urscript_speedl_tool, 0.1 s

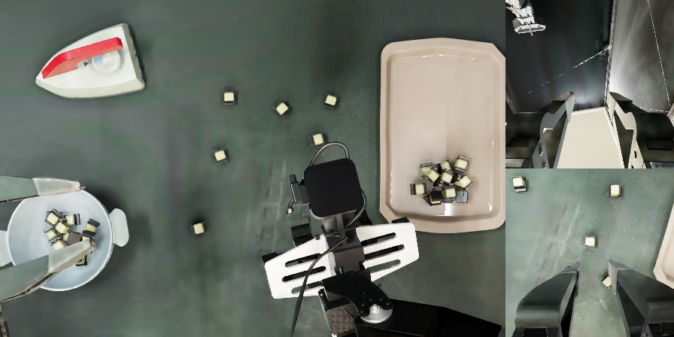R 78 785 2, -13 88 45, 97 1 26, 31. L -123 493 -1, 92 -33 20, -21 -1 98, 43. Camera 861, 0 100 7, 100 0 0

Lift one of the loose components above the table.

speedl(in_tool([-0.008, 0.000, 0.011, -0.10, -0.01, 0.06]), a=5) # right
rq_move(128) # right
speedl(in_tool([0.000, 0.000, 0.000, 0.00, 0.00, 0.00]), a=5) # left
rq_move(79) # left
